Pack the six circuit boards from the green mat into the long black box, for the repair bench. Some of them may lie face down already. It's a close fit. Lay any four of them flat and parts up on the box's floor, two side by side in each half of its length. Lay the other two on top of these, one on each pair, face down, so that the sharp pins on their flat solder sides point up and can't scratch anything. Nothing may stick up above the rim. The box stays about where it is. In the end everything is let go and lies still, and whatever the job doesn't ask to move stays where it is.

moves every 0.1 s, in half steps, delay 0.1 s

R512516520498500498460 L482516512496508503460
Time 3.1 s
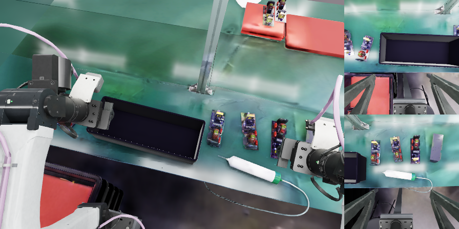C562 R581630287509589544597502476090 L447629318510589544598500479090

R526530537496500499460 L464532522495516505460
R542558565488500501477 L432562539487520507477
R554578581484500501500 L410582549481522508500
R559590588480498500500 L401590553479526508500
R561586587482498500500 L399592554480528510500
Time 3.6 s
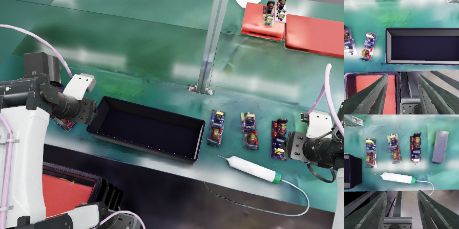C562 R587642298506594534597503476049 L432641324508594533597501474048

R563576587485498497500 L400588552480528510500
R565572586485498497500 L398582552482528510500
R564574583483498497500 L393576555482526512500
R564578581480498500500 L388576552482524514500
R560584573476498501500 L387578548481524514500
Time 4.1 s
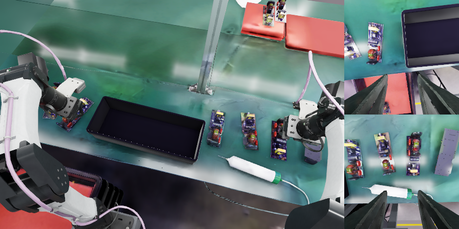C562 R599660316505597522597501476049 L412661335507598517593500462048

R557586568474498503500 L389582544476524513500
R551586557470498504500 L392580541476522513500
R545584550471498506500 L397578536476520511500
R536566537477498505500 L421560523481514508500
R528550525482498504500 L443544512484510503500
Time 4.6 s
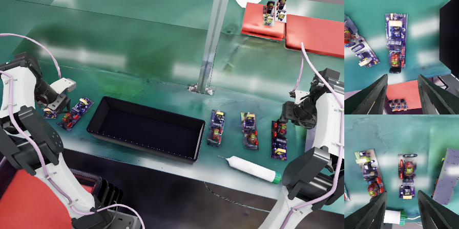C562 R611676336505599513597499476049 L390678348499600506588504453048

R512528498484498503500 L473520496488506501500
R500514482486498503500 L491506488489504498500
R493510467485498505500 L500502482489502496500
R494510473487496505500 L503504483491502496500
R495506477491496504500 L501504485491502496500
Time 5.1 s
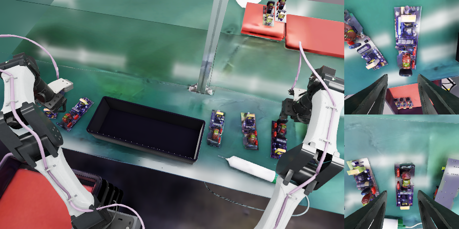C562 R613679338504599510597498476049 L386679349497600504587505451048

R498506480490498502500 L503508485491502496500
R499506484492498502500 L501508485493500495500
R500500490 L501506487495500497500
L500502492
hold
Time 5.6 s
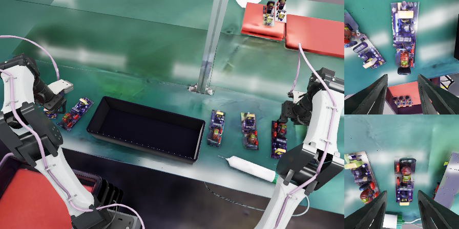C562 R612680335503600506597498477049 L386680347499600501587502450048

hold
R501502504
R500504502
R500506500
R498510498
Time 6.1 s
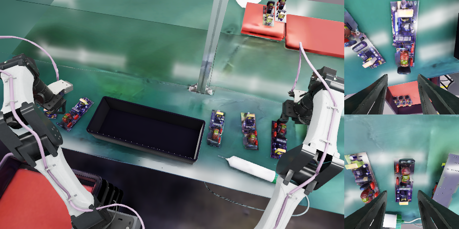C562 R613679336504600507597498477049 L386680347499600501587502450048

R498510498
R498508498
R498508498
R498506498
R500504500
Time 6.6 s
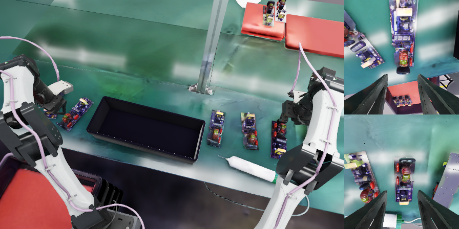C562 R612680335503600506597498477049 L387681346499600500587501450048

R501498504
R501496504
R501496504
R507508505 L497510507502498502500
R513520503500502502500 L496522511505496503500
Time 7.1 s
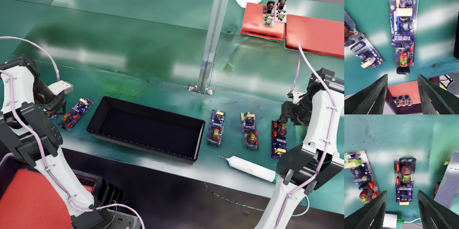C562 R612680335503600506597498477049 L386681347499600500587501450048

R514530499498504502500 L498542509505496503500
R516536499496504503500 L500554508505496503500
R513536501 L498552509505496503500
R507538505 L494544511507496503500
R504542507498500502500 L493532514507496503500
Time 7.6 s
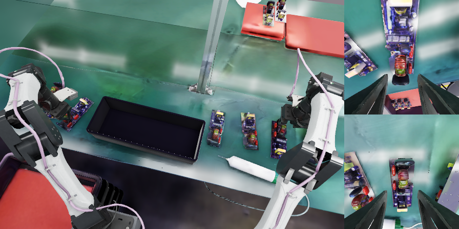C562 R615687335502600503597499476049 L387692345500600499587500450048

R504548507 L496528511505496503500
R503544505 L498526509
R500540502 L499528506
R500526500500500502500 L499524504500496500500
R501502506 L499520504
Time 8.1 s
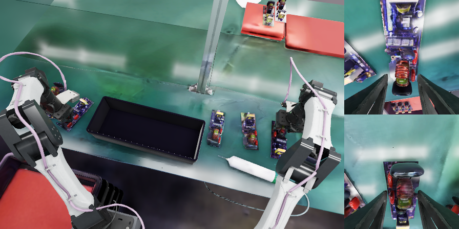C562 R614699333499600498597500476049 L387696346499600501587502451048

R504486511508500498500 L500516502
R504484507 L502516500
R501478506 L502516500
R501478506 L502514500
R501478506 L502514500
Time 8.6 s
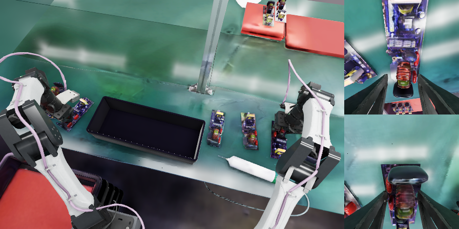C562 R614700334500600499597500476049 L387696346498600502587502451048

R501478506 L502512500
R503478505 L500508500
R503480505
R503480504
R500482502
